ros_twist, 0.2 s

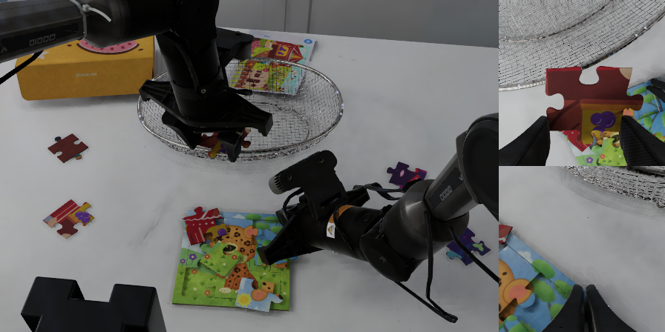R 341 -57 16, 55 54 -64, 71 -71 1, 3. L 364 42 120, 12 -9 -99, -30 -95 5, 52. Camera -116 -72 616, 67 10 -74, 14 -99 0

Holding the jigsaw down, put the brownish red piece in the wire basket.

right_twist: {linear: {x: 0.000, y: 0.000, z: 0.000}, angular: {x: -0.03, y: 0.00, z: 0.00}}
right_gripper: {position: 0.002}
left_twist: {linear: {x: 0.145, y: -0.011, z: 0.000}, angular: {x: -0.09, y: -0.19, z: 0.18}}
left_gripper: {position: 0.047}
